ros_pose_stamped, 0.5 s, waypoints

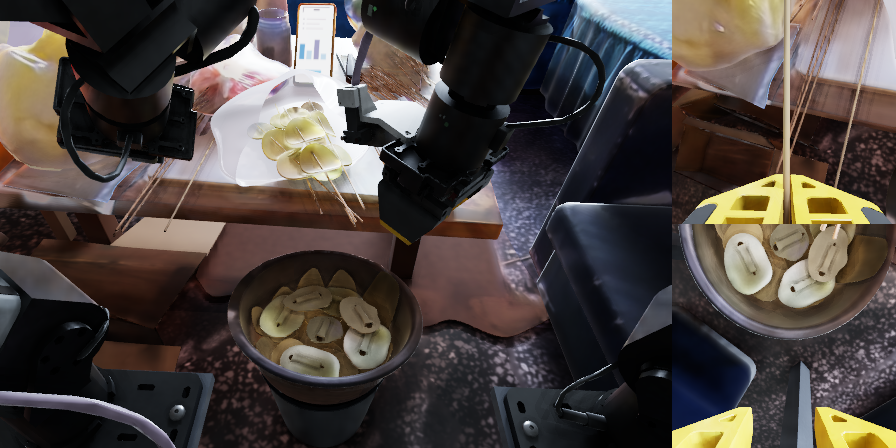R 154 -53 527, 3 16 -99, 76 -65 -9, 26. L 213 225 570, 59 41 -69, 26 -91 -32, 1. Camera -138 19 798, 73 1 -69, 3 -100 3
right_pose: {position: {x: 0.1544, y: -0.0533, z: 0.5274}, orientation: {x: -0.907, y: -0.413, z: -0.046, w: 0.069}}
right_gripper: {position: 0.0263}
left_pose: {position: {x: 0.2131, y: 0.2246, z: 0.5701}, orientation: {x: -0.917, y: -0.067, z: -0.337, w: 0.200}}
left_gripper: {position: 0.0007}

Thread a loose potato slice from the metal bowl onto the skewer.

right_pose: {position: {x: 0.1374, y: 0.0282, z: 0.3870}, orientation: {x: -0.834, y: -0.546, z: 0.043, w: 0.072}}
right_gripper: {position: 0.0258}
left_pose: {position: {x: 0.2416, y: 0.2250, z: 0.5676}, orientation: {x: -0.948, y: 0.143, z: -0.283, w: -0.025}}
left_gripper: {position: 0.0000}
